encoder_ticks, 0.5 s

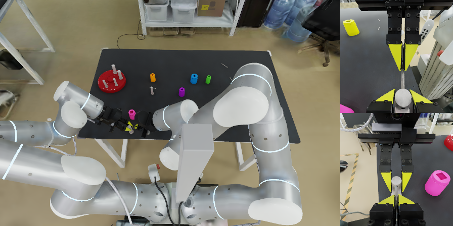R joints 60 -73 -5 129 6 115 -28, 340 200 72, 13 69 -71, 98 -18 1, 3. L joints 41 -7 -10 144 10 53 120, 349 250 51, -13 -70 -71, -98 19 0, 19. Camera -85 8 969, 50 3 -87, 4 -100 -1
2731,1221,1991,3511,2121,3356,1733,3,2518,1968,1931,3681,2161,2649,3415,19

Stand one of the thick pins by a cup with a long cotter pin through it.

2752,1206,1986,3493,2140,3354,1753,0,2518,1968,1931,3681,2161,2650,3415,0
